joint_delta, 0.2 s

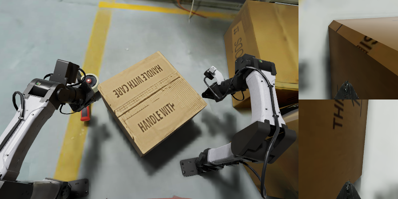R joints -24 93 85 -87 -30 -53, 278 -340 182, 14 49 -86, 48 -79 -37, 0. L joints -22 93 85 -61 14 -52, 327 135 180, 23 -35 -91, 41 -81 42, 0. Camera 32 2 822, 37 -14 -92, -17 -98 8

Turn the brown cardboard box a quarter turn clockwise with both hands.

R501499501498500500500 L501499499496510501500
